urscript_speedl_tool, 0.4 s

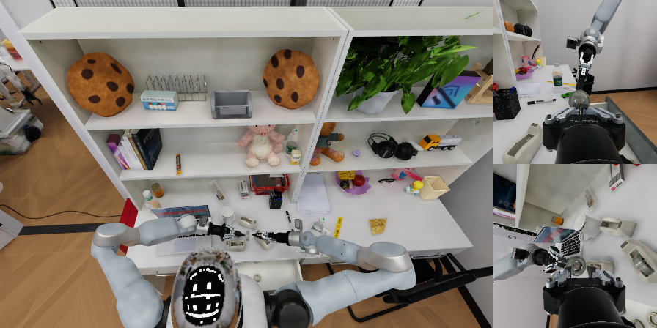R 64 1119 485, -85 45 26, 49 86 12, 35. L 5 1130 491, 96 26 -7, -8 0 -100, 4. Camera 1288, 1 75 66, 100 -2 0

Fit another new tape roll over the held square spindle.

speedl(in_tool([-0.001, -0.030, -0.011, -0.69, 0.03, -0.11]), a=5) # right
rq_move(168) # right
speedl(in_tool([0.000, 0.000, 0.000, 0.00, 0.00, 0.00]), a=5) # left
rq_move(255) # left
